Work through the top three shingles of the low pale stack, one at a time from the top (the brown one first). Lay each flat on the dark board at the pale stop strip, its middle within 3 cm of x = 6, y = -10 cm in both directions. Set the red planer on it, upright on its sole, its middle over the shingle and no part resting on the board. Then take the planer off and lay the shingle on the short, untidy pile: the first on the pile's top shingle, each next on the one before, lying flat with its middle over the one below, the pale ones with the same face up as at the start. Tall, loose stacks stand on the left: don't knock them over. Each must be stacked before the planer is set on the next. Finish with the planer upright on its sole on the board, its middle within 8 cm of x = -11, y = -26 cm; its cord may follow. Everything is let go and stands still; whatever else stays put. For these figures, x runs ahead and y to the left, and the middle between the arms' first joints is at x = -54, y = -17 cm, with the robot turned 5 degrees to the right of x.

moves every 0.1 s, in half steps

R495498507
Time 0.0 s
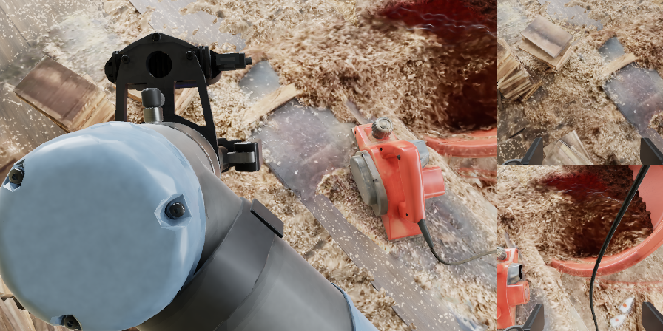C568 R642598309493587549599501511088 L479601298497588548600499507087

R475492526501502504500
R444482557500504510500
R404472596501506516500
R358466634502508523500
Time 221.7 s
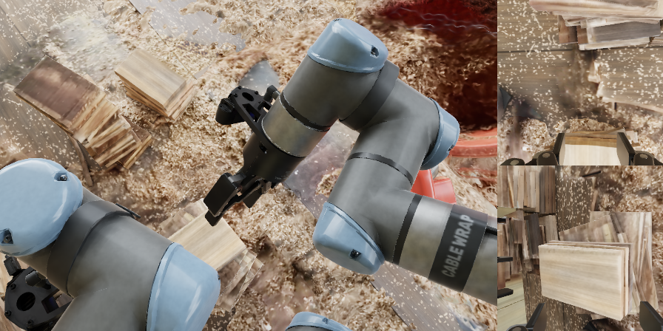C568 R486643287453579460562562548086 L453646261501599487437511577058

R507480503 L500492500500500500536
R506482503 L500492500500500500522
R506486503 L500492500500500500510
R506488503 L500494500500500500509
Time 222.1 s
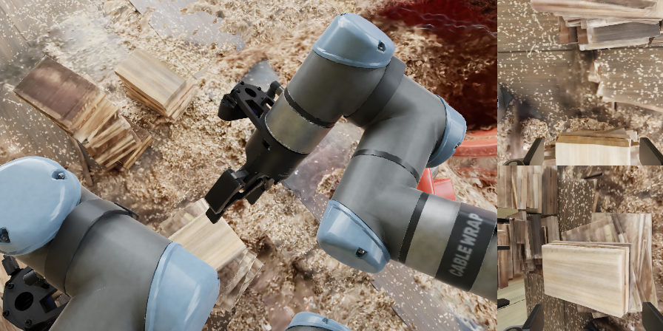C568 R486641288452578460562562548088 L453645261501599487437511577086

R506488503 L500494500
R506490503
R504488503
R504488503
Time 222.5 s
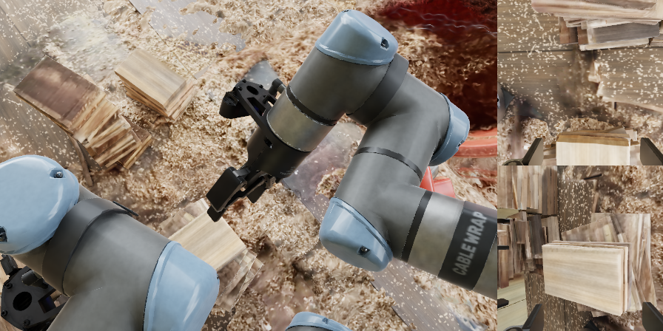C568 R487641288452578460562562548088 L453645261501599487437511577087

R504488503 L500498500
R504488501
R504488501 L500498500
R504488501
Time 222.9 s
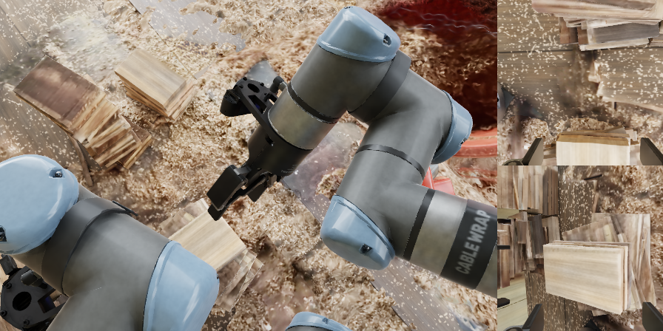C568 R487640288452578460562562548088 L453644261501599487437511577087

R504488503 L500498500
R504488503 L500498500
R504490503
R502492500
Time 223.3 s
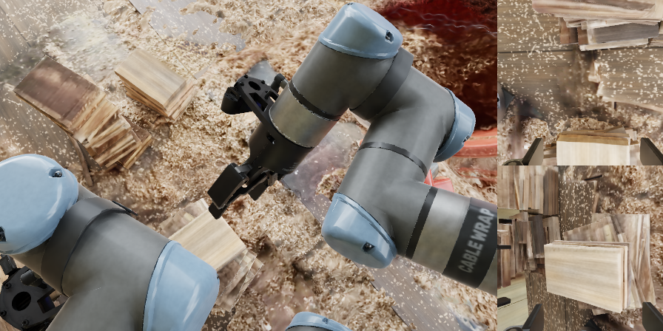C568 R487639289452578460562562548088 L453644261501599487437511577087

R502494500
R502496500
R502496500
hold
hold
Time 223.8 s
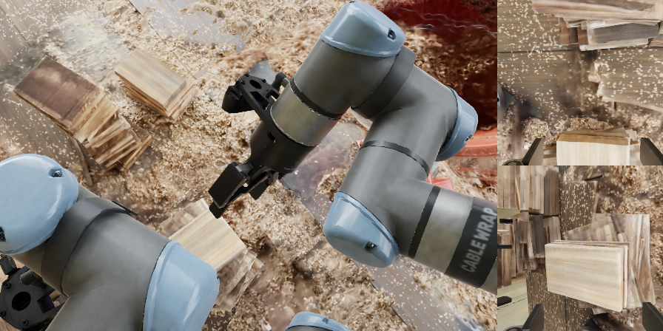C568 R488638289452578460562562548088 L453644261501599487437511577087

hold
hold
hold
hold
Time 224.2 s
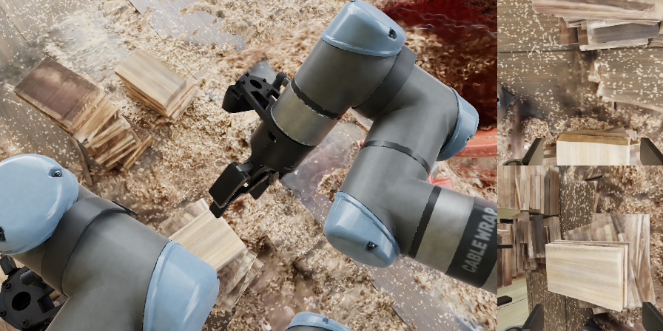C568 R488638289452578461562562548088 L453644261501599487437511577087

hold
hold
hold
hold
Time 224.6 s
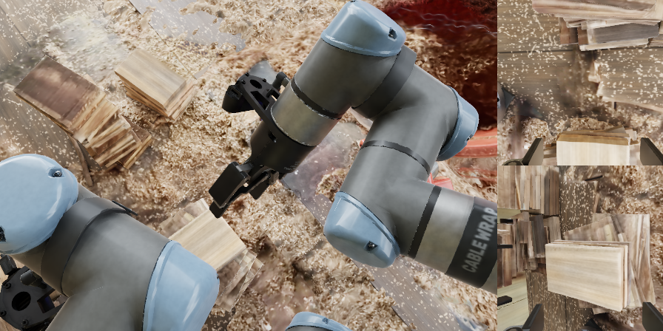C568 R488638289452578461562562548088 L453644261501599487437511577087

hold
hold
hold
hold
